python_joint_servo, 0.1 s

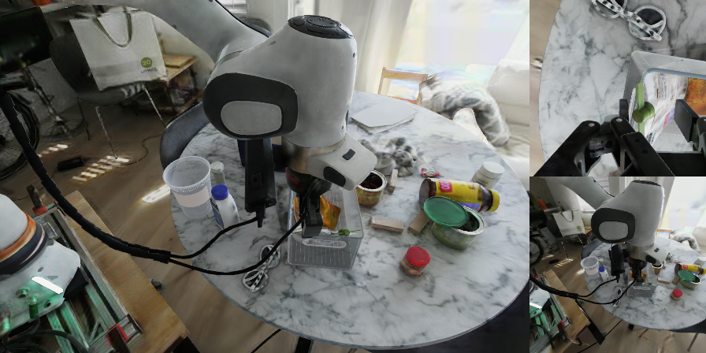R joints -28 15 -16 -121 8 137 -5, 418 -398 150, 1 1 -100, 71 71 1, 48. Camera 154 -572 571, 50 53 -69, 69 -72 -5
arm.servo_j([-0.493, 0.261, -0.278, -2.112, 0.136, 2.383, -0.083])
arm.gripper.move(0.048)

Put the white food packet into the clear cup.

arm.servo_j([-0.502, 0.289, -0.282, -2.084, 0.138, 2.379, -0.092])
